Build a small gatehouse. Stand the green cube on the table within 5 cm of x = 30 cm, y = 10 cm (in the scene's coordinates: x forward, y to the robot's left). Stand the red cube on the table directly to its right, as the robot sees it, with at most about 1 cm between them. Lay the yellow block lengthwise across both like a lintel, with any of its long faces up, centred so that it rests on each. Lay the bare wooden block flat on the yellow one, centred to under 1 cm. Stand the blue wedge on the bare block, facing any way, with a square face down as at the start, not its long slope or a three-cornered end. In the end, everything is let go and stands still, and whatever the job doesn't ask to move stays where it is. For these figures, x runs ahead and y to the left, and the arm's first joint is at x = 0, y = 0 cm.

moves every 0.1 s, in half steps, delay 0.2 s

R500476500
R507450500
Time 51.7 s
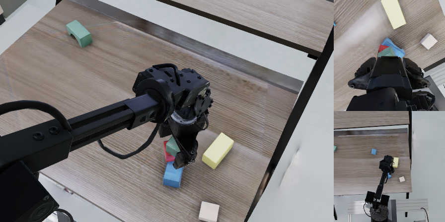C557 R504627313489599495459500591056

R497452525
R493458549504502495500
R490474544
R493488537
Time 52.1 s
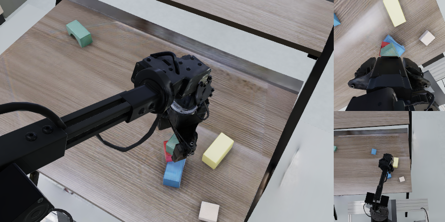C557 R503621315488599494460501592056

R493496535
R494496532
R495496526
R498496520
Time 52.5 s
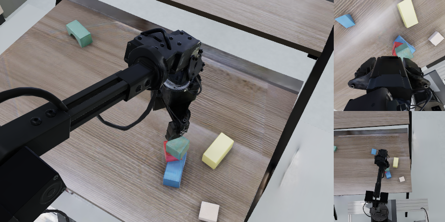C557 R500619322489599494459501591056

R499496517
R501496516
R501496516
R501496516
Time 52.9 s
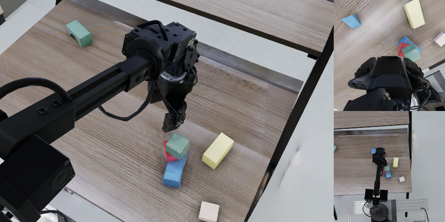C557 R499620326489599494459501591056

R499496514
R502496511
R503494505
R505492504
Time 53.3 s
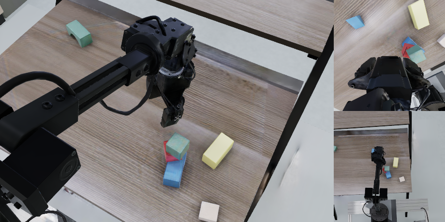C557 R498620328489599494459501591056

R504492502
R504494502
R504494502
R504494502
R503496501
hold
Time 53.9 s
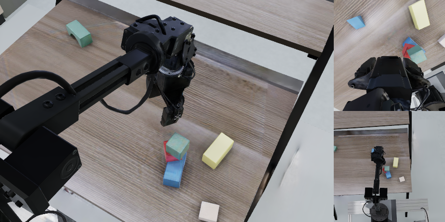C557 R499620328489599494459501591056

hold
R509492480501486497500
R515484460500472496500
R519484455502468492500
R522490456505468490500
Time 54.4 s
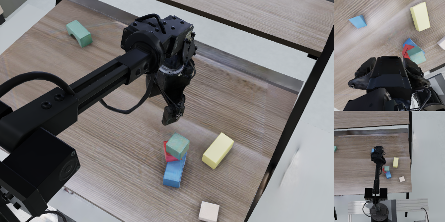C557 R499619328490599495453500588056

R520500457506468491500
R522504456506468491500
R519516458505468492500
R517526463503470493500
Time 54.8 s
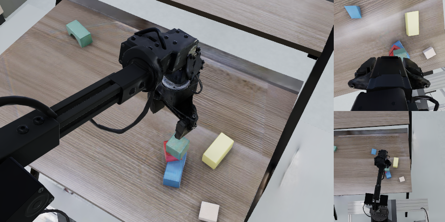C557 R502617319495600497432499574056

R511540477502474496500
R505548485502480499500
R499542491500490500500
R499536494
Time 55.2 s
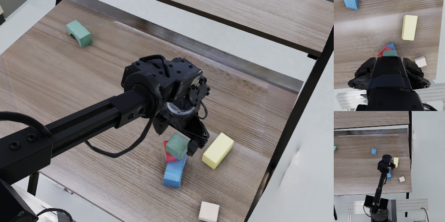C557 R505622314500600501418499558056

R500524496
R500514496
R501508497498498501467
R501506497498498501467
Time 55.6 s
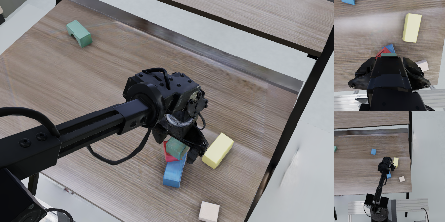C557 R505628314500600501417499556056

R500506496498498501480
R501504497498498501494
R501504497498498501494
R501504497500498500493
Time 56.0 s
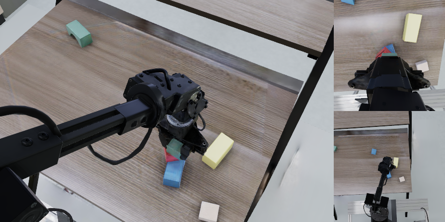C557 R505628313500600501417499556030

R504482502501500497490
R508460505502500496504
R506450506
R504446502
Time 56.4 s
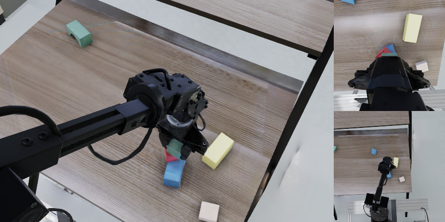C557 R505627313499600500417499555030

R503464501
R503484501
R500492500
R500492500
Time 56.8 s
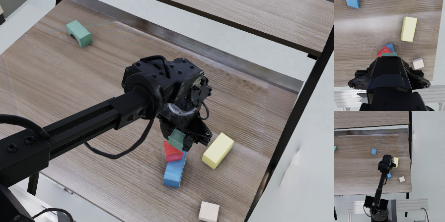C557 R506621314500600501417499555030

R500494500
R500494500
R500494500
R500496500
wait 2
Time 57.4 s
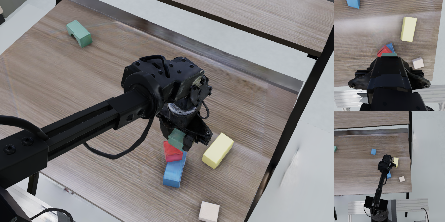C557 R506620314500600501417499555030

hold
R482494520
R465488538502496499500
R454498552502494499500
R447510556502494499500
R450514552500492500500
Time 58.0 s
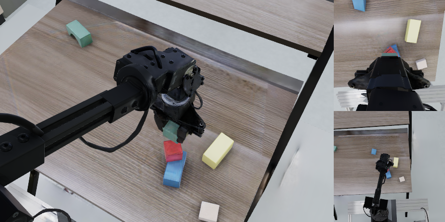C557 R504619317501600502417499555030

R449520550498492501500
R450524552500494500500
R450524549500492500500
R451532547497494499500
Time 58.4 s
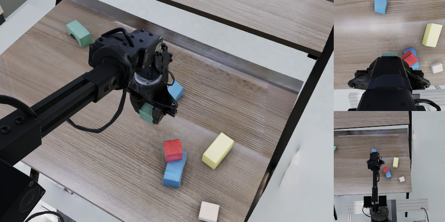C557 R494620326500600502416499554030

R450538549497494499500
R453538545498492501500
R458546538500494500500
R463552532
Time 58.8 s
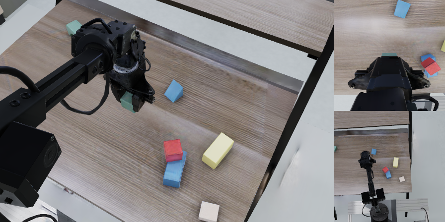C557 R484626336500600501414499551030

R471546522497496502500
R484544508496496500500
R490540499496498500500
R492536495
